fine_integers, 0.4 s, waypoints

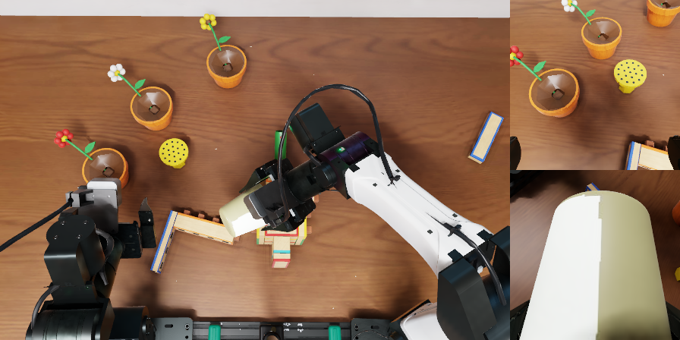R 223 29 152, -23 71 -67, 82 51 26, 74. L 208 260 217, 81 5 -59, 3 -100 -4, 90. Camera 24 31 901, 34 0 -94, 0 -100 0
22283,2850,15172,-10691,-22020,-7882,7377,20815,25955,21721,-27534,-152,-13965,8951

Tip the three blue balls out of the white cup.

22504,3508,15712,-12808,-26931,-4944,3307,20799,25416,22697,-27719,-352,-14537,9038
